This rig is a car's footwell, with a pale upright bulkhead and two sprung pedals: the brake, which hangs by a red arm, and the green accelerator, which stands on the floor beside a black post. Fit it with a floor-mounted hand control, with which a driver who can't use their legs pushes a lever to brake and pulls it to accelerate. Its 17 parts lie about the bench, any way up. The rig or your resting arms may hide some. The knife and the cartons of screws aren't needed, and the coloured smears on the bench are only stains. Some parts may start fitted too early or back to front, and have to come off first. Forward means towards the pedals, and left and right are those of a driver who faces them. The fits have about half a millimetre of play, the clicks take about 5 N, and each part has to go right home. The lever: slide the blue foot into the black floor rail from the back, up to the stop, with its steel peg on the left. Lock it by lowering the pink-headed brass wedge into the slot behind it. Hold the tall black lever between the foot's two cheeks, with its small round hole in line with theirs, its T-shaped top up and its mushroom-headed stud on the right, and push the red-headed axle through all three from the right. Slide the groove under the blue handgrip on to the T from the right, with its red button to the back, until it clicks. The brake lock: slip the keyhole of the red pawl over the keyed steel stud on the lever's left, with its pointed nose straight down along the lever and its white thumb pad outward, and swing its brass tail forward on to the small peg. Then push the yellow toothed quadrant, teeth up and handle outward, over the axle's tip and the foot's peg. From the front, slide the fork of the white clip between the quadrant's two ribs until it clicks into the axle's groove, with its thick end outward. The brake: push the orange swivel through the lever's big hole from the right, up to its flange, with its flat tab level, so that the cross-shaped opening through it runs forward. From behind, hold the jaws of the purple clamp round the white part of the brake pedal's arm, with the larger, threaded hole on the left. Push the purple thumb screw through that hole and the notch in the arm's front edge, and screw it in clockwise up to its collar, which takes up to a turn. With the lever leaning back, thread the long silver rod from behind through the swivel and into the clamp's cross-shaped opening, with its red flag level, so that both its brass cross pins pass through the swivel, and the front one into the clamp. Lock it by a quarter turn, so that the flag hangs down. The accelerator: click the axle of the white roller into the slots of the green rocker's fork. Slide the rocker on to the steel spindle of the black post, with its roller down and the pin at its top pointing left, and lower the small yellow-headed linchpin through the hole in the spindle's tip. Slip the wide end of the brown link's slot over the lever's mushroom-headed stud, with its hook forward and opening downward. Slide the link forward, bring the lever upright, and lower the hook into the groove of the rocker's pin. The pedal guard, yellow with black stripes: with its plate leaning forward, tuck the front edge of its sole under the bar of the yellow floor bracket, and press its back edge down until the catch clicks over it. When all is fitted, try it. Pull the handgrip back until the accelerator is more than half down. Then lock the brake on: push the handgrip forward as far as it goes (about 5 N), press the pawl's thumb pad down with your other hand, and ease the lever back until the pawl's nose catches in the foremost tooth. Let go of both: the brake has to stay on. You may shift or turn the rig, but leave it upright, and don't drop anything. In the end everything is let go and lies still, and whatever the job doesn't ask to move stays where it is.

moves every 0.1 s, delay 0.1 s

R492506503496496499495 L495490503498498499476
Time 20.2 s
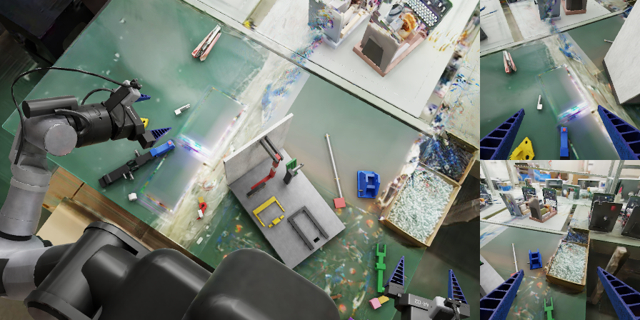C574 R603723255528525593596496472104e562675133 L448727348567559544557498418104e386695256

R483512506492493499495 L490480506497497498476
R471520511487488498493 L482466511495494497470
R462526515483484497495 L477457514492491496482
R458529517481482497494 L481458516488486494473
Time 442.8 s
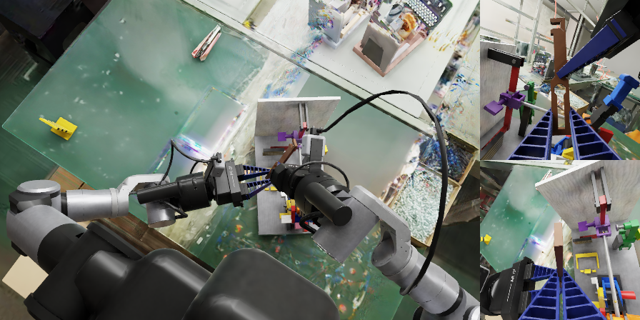C574 R522716312469572562592538502006e590675226 L520726307597489521517468407024e395697278

L499501500500500500477
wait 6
R500500500500500500514
R500500500500500500513
R500500500500500500509
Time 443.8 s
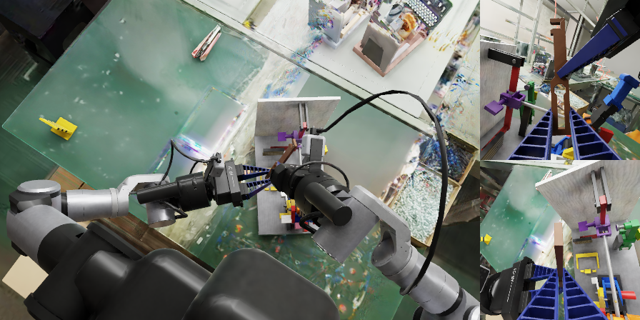C574 R522716311469572562592538502017e590675226 L520726307597489521517468407024e395697278

hold
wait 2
R501498498
R502496496
R503494494
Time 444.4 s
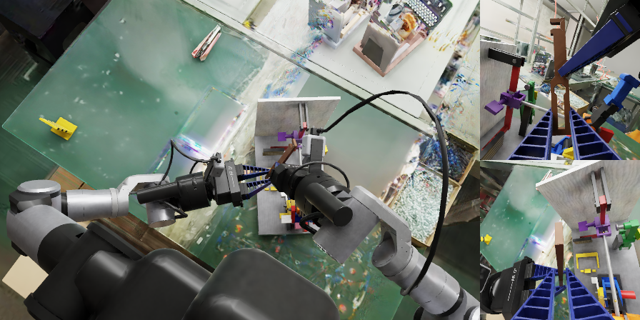C574 R522715311469572562592538502017e591674226 L520726307597489521517468407024e395697278

R503492493
R505490491
R506488490
R506487489
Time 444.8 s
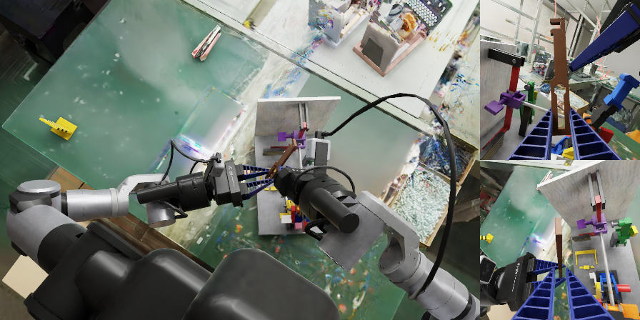C574 R524711307469572562592538502017e593672224 L520726307597489521517468407024e395697278

R505486489
R509486486499495497506 L493500497494500500490
R513485482498491494506 L486501494488499500490
R521485472498484491507 L480503490480499501490
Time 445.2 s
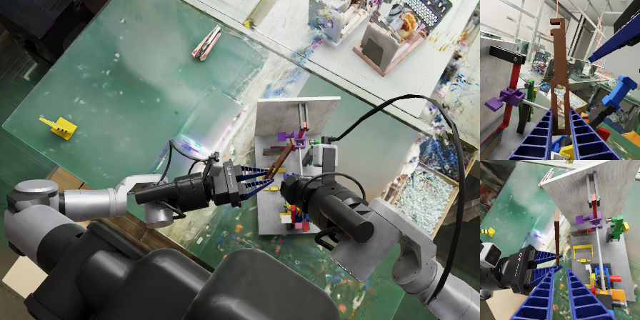C574 R527706301468574558594535508022e597666218 L517726306597491523517460410024e393694278

R526487461497478489500 L477504488474499500490
R527496456497476490507 L478504487473498500490
R524504453497474492505 L481506485472498500490
R520515450497474494505 L484506484471499500490
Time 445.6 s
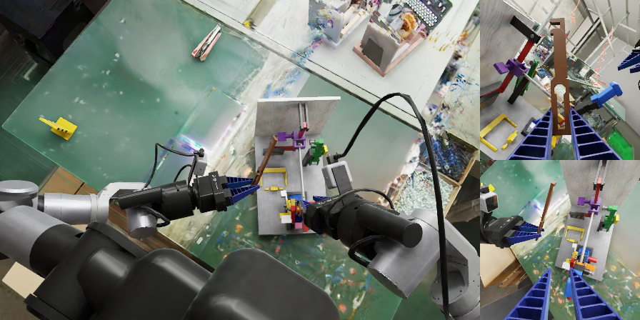C574 R537704282460582541588522542030e602659206 L508728301596502526520428434024e386686276

R518522450498474496500e506506461 L486506483471499500490
R514529450499475498500e503510461 L489505482472499500490
R511532452500476499500 L491506481472499500490
R508536454500477500500 L494505480471499500490
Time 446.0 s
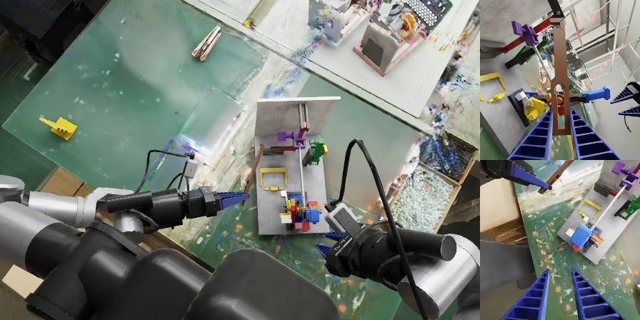C574 R543714261451584523566518573033e603661191 L503731294596514524521407471024e383679277

R506538456500478502500 L496505479471499500490
R502534466500484502500 L499504479472500500490
R499530476500490502500 L502503478472500500490
R495525486500494501500 L505501478472500501490
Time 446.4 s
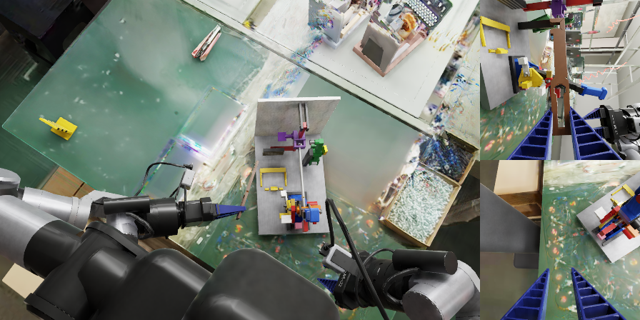C574 R544728248445583511545518588033e602664181 L502733285595525517522404514024e382675280

R493521492500497501500 L506501477472500501490
R492515497 L510500477472500501490
R493512498 L512500477472501501490
R495506499 L515497477472501501490
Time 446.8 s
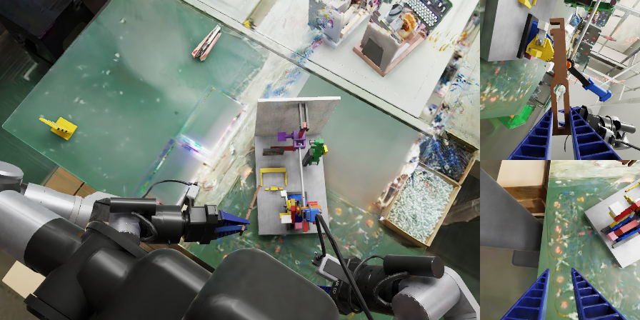C574 R541735246445583510542518589033e601667180 L505734275594533504525419554024e384675283

R497502499 L517497477472501502490
L520494476472501502490
L521494476473502502490
L524492478473502503490
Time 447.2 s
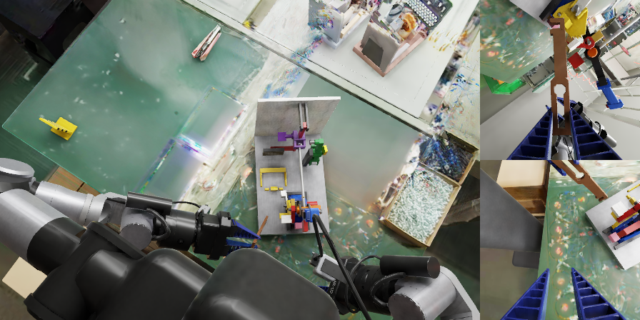C574 R541735246444583510542518589033e601668180 L512733264593536488530451582024e388681284

L526492479473503504490
L528492479474503506490e516542479
L530491478475504506490e519549471
L528492489477501506490e524538485
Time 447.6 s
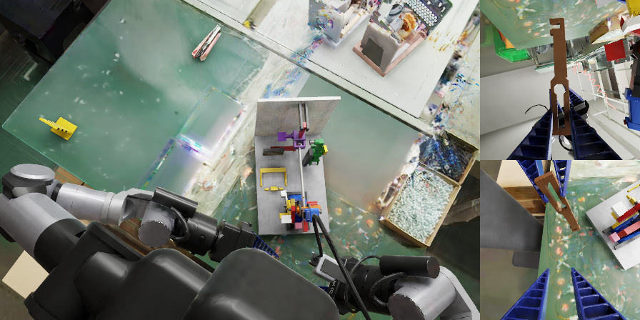C574 R541736246444582510542518589033e601668180 L523730253588534468538490592024e395693284

L526494492482502505490
L521495493487503503490
L518496495490503502490
L514498497493502502490
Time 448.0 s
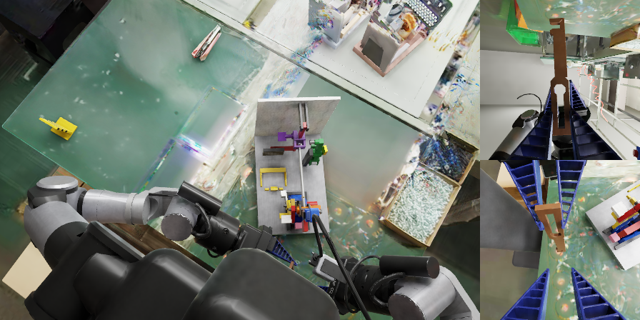C574 R541736246444582510542518589033e601668180 L531728250585531457541514590024e404702282

L511498498495501501490
L506499498497500501490
L502500500
L501499500
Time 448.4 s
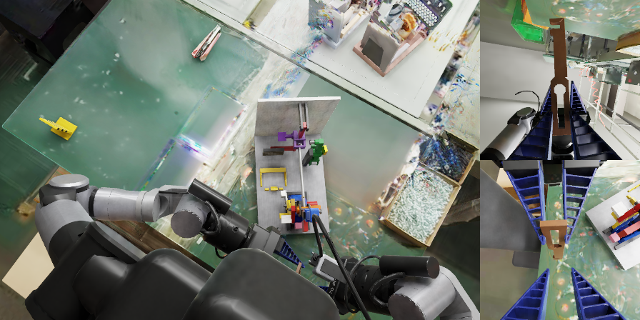C574 R541736246444582510542518589033e601669180 L534728249584531455541519589024e408704283

hold
R494508500
R490514500499499500500
R491510498
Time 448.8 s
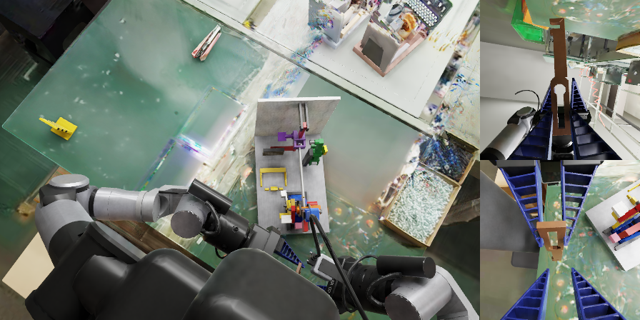C574 R538739246444582509542518589033e600670181 L534728249584531455541519589024e408704283

R494509500
R494509501
R494508500
R497505500
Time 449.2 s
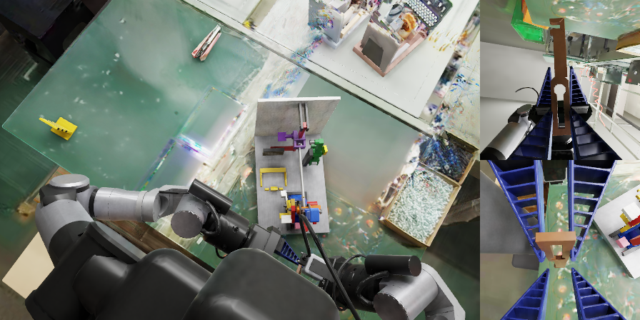C574 R536742246444583509541518589033e599674182 L534727249584531455541518589024e408704283

R497504500
R497505501
R497506500
R498504500
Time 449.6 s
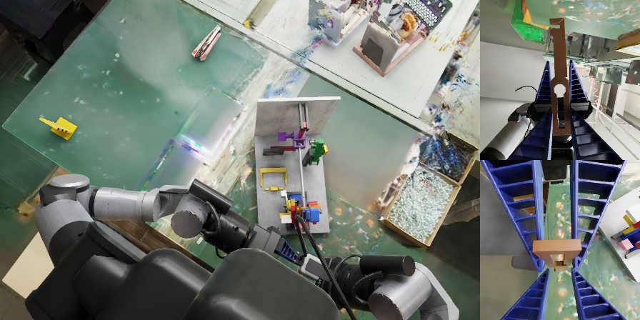C574 R534744246444583509541518589033e599676183 L534727249584531455541518589024e408704283

R498504500
R498505501
R499504501500500501467
R500501500500501501467
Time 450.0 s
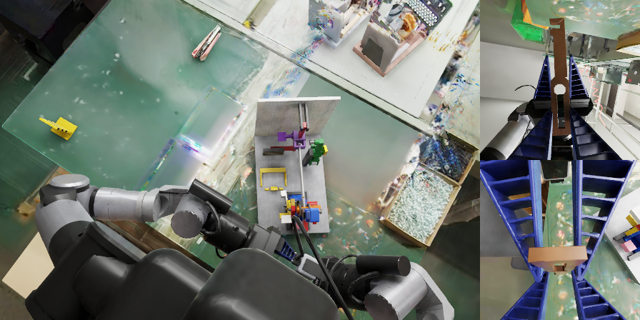C574 R533746246444582509541518589019e599677183 L534727249584531455541518589024e408704283

R500500500499501500481
R501500500499500500484
R501500500500500500484
R500500500500500500484
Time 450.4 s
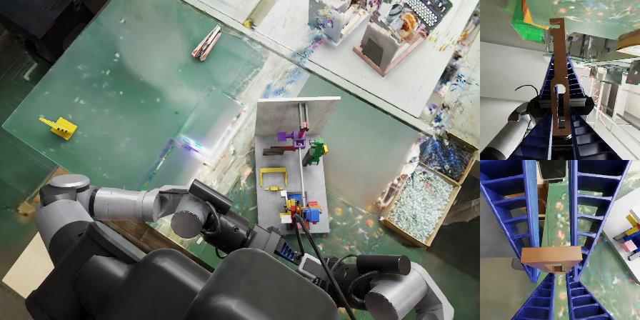C574 R533746246444582509541519589017e598677183 L534728249584531455541518589024e408704283

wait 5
L500499500
L500499500500500500514
L500500500500500500513
L500500500500500500511
hold
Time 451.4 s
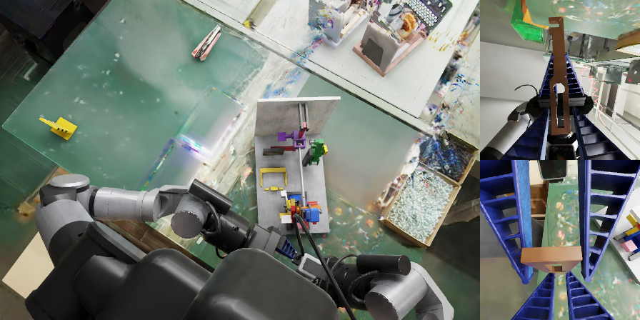C574 R533746246444582508541519589017e598677183 L534727249584531455541518589035e408704283

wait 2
L497499501
L495498502
L492498503
L490498504
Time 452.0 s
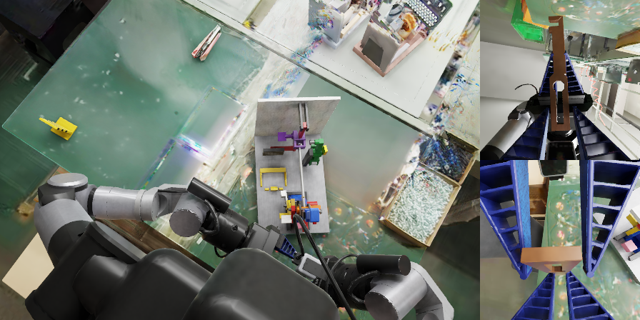C574 R533746246444582508541519589017e598677183 L533726250584530455541518589035e406703284

L487497506
L485496507
L484496508
L484496508
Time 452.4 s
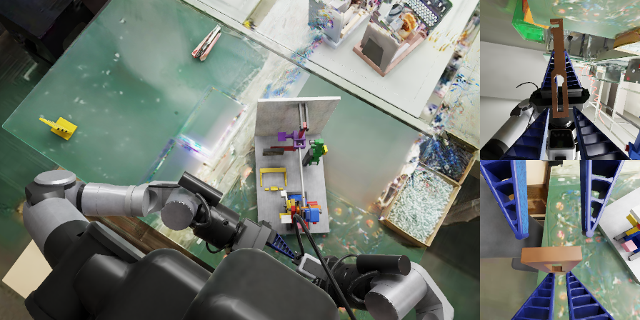C574 R533746246444582508541519589017e598677182 L527724253584530455541518589035e401699284

R504501507505503500490 L484499514499499502500
R508501515510507499490 L483501519498497503500
R518501526516511498490 L477503532497495505500
R524500536521514498490 L470504541495494507500
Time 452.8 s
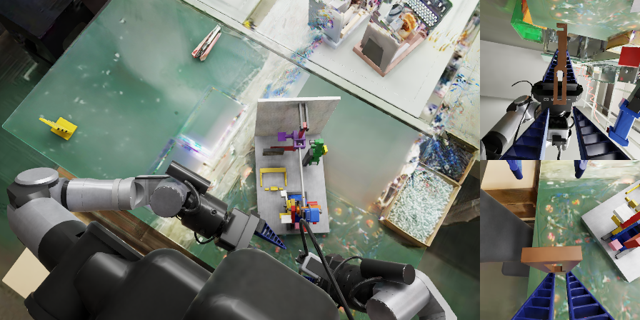C574 R537746253447581526550505586017e598676177 L520723261585532457537523590035e395692284

R533498540523514496490 L467504548495493508500
R537495540523513495490 L466504548495493509500
R541492538524511494490 L466504548495493508500
R544490535524510492490 L466504548495493508500e489482497
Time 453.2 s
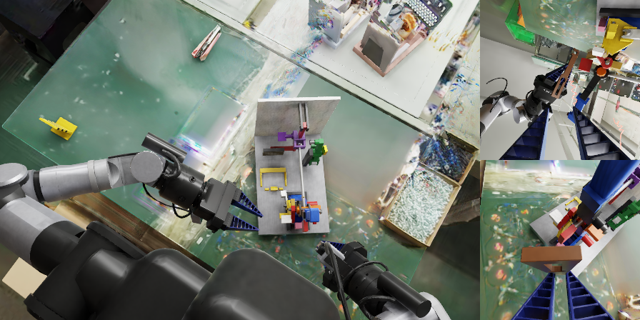C574 R552743271460568562564472572017e594675167 L507724281585538462525534591035e388683283

R545486532524509490490 L466505549495492508500
R543482531525507490490 L466504549495492508500
R540480527525504488490 L466504547494493508500
R538480523524502487490 L467503547494493508500
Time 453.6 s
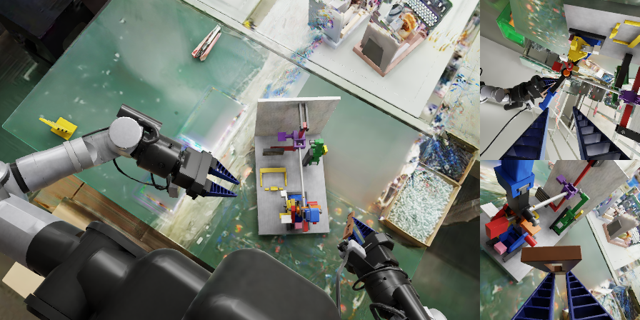C574 R570735284477545586561438549017e590679161 L494725301583545468511543589035e385676284

R529479520524500486490 L473502540496494507500
R522480518523498485490 L478502533497495505500
R511483516522494485490 L483501524497497504500
R504485515521491484490 L486501519498497503500
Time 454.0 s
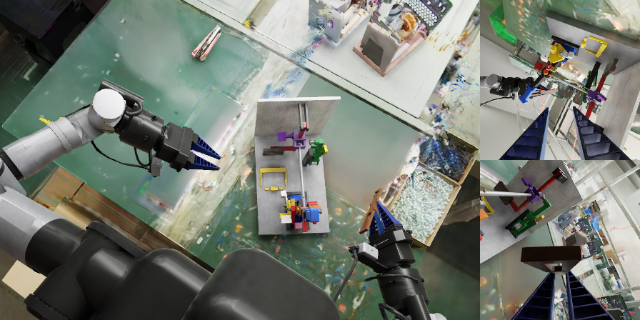C574 R580726292480517597543413524017e589683163 L484726315582550471501548587035e385672287

R493491512520488484490e497520520 L490500514499498502500
R486496510519486485490e493526522 L492501510499499502500
R479503508517484486490 L496500506
R474508506516482486490 L498500501
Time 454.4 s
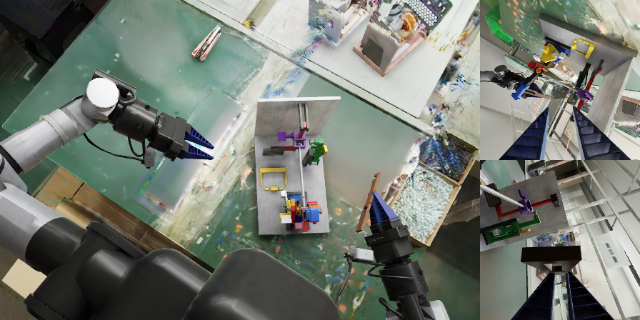C574 R573723296461496592519402504017e589690174 L482726320581551472499549587035e386671288

R468516503513480487490
R467522501511479488490
R470522502508481492490e487519544
R474521503505485494490e484517541
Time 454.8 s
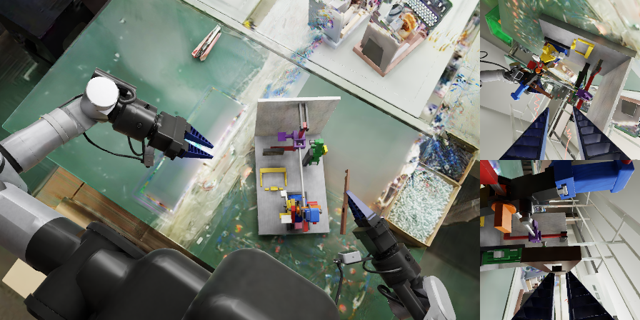C574 R558730297434490574503401490017e587697190 L482726320581551472498549587035e386671288

R481513503503491496490
R483507502502495498490
R484503500
R486502499
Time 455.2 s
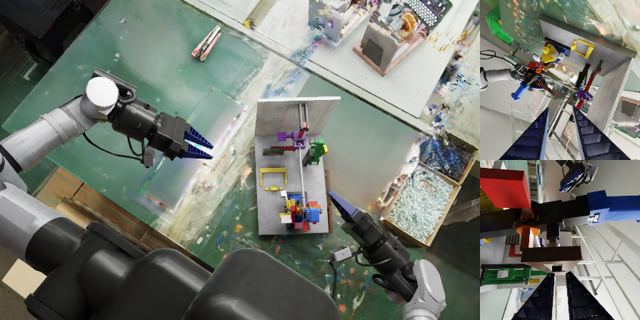C574 R551734298427490568501401486017e584701198 L481726320581551472499550587035e386671288

R492501499
R497501499
hold
hold
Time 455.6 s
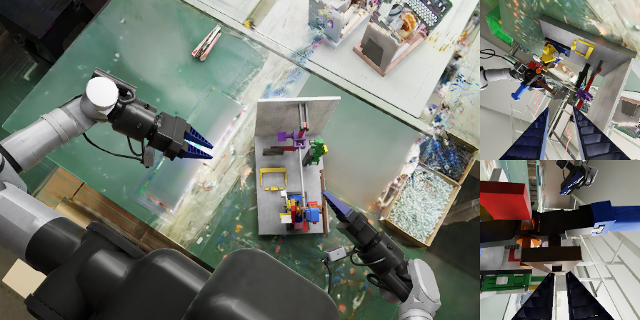C574 R549734298427490568501401486017e583701198 L481726320581551472499550587035e386671288

R500501499
R500502498
R498502498
R496501499
R496500499
R498500499
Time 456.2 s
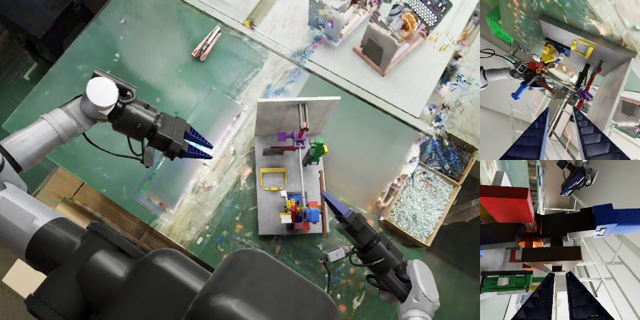C574 R548734298427490568501401486017e583702197 L481726320581551472499550587035e386671288

Re495505498
Re494506497
R501499500
R500498500
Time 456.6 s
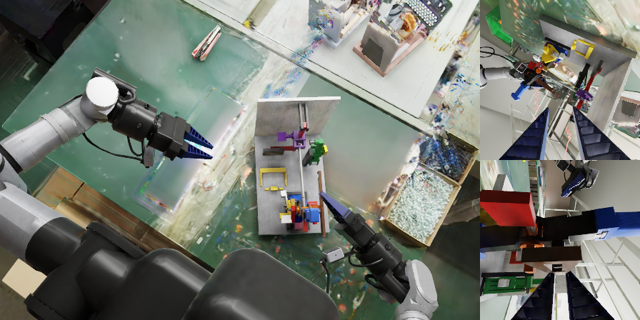C574 R548735297427490568501401487017e582703197 L481726320581551472499550587035e386671288

R499499500
hold
R500500500
hold
R499500500
R498500500
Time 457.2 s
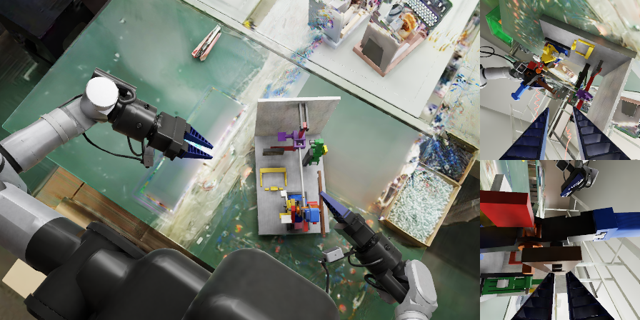C574 R548734297427490568501401486017e581703196 L481726320581551472499550587035e386671288

R498500500e495505498
R497500499e495505497
hold
hold
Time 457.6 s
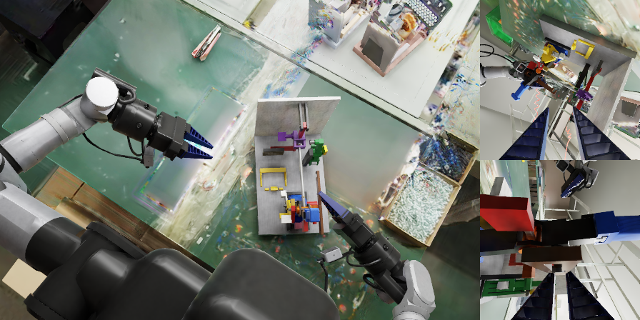C574 R546734297427490568501401487017e580704196 L481726320581551472499550587035e386671288

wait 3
R500501500
R499501500
R499501500
R498501500
R498501500
R498501500
R498501500
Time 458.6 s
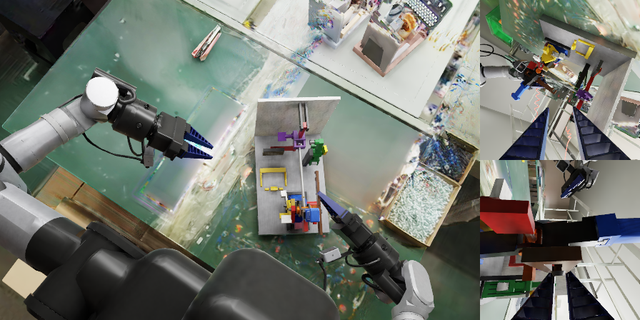C574 R546735297427490568501401486017e580705195 L481726320581551472499550587035e386671288

R498500501e495504500
R499500502e495504501
R501497503
R500498503
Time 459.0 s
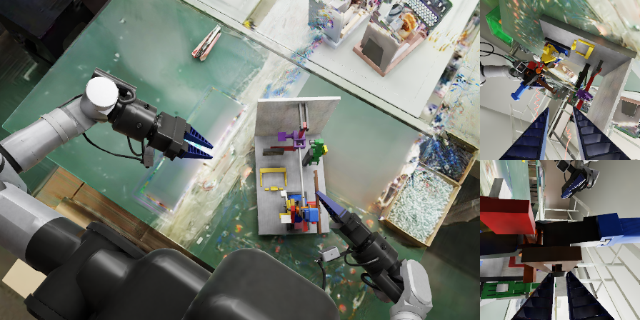C574 R546735298427490568501401486017e579705195 L481726320581551472499550587035e386671288

R500498504
R500498505
R500498507
R500499508
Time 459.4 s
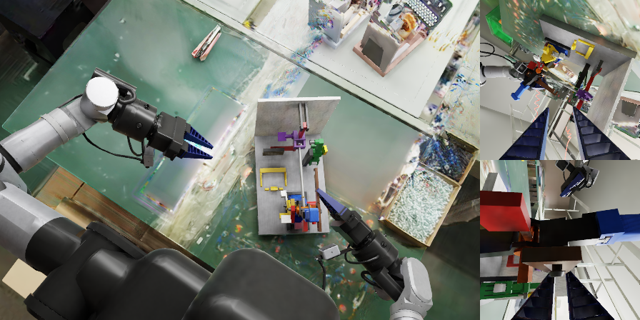C574 R546734300427490568501401486017e579705197 L481726320581551472499550587035e386671288

R500499509
R499499509
R499498508
R499498508
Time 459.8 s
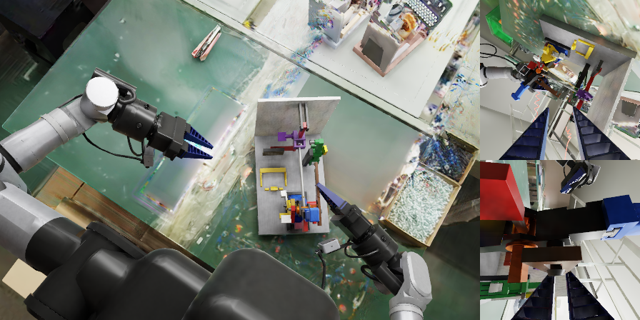C574 R546733303427490568501401486017e578705200 L481726320581551472499550587035e386671288

R499499509
R499499508
R499499505
R500499505
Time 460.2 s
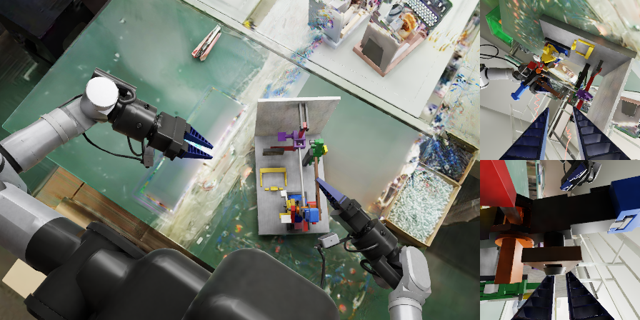C574 R545733306427490568501401486017e578705203 L481726320581551472499550587035e386671288

R500499506
R499499505
R499499505
R499499505
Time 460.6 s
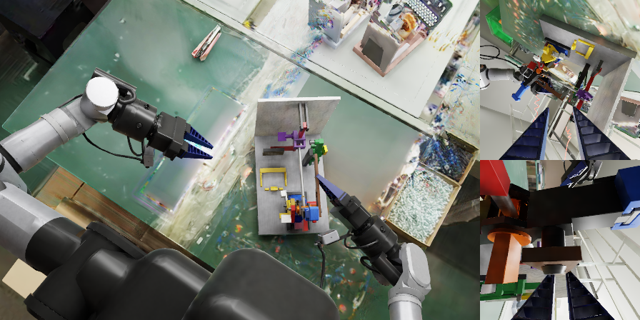C574 R546733308427490568501401486017e578705204 L481726320581551472499550587035e386671288

R499499503
hold
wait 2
R499499505
R499499509
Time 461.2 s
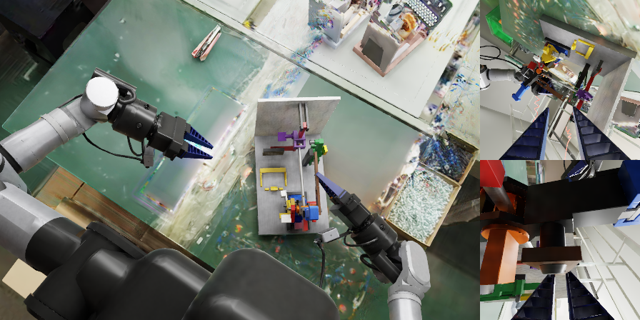C574 R545732310427490568501401486017e577705207 L481726320581551472499550587035e386671288

R499499511
R500500511
R499500511
R499500510
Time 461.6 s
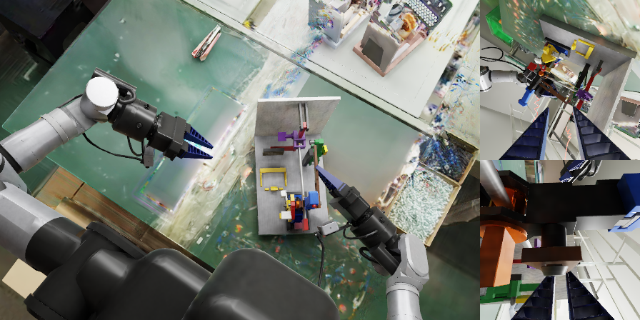C574 R545732314427490568501401486017e576704211 L481726320581551472499550587035e386671288

R500501507
R500501505
R500501506
R499501506
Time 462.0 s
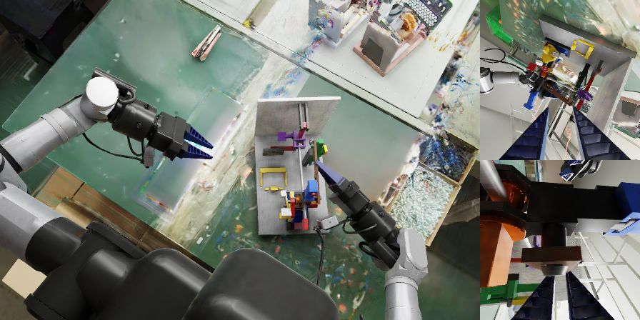C574 R545731317427490568501401486017e575704215 L481726320581551472499550587035e386671288

R499501504
R500500504
R500500505
R500500504
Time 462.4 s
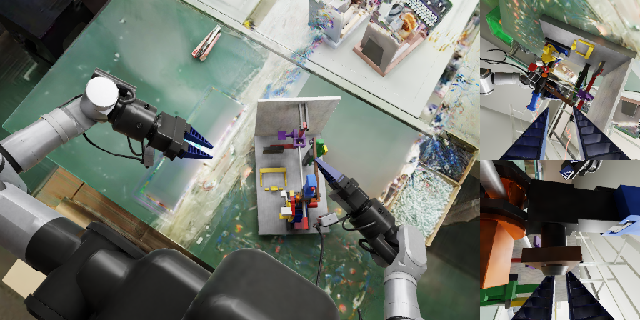C574 R545731319427490568501401486017e574703217 L481726320581551472499550587035e386671288

hold
hold
hold
R500500502
R500500502
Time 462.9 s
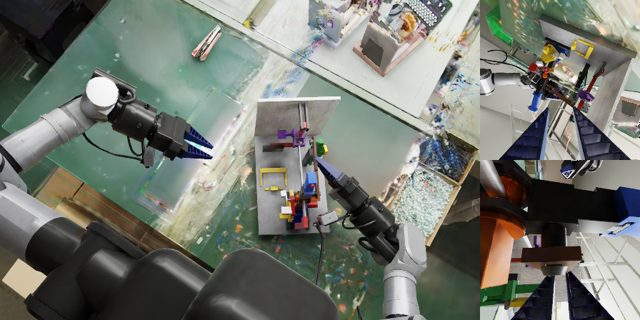C574 R545732319427490568501401486017e574703218 L481726320581551472499550587035e386671288

hold
hold
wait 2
R500501501498500500490
R500503501496500500490
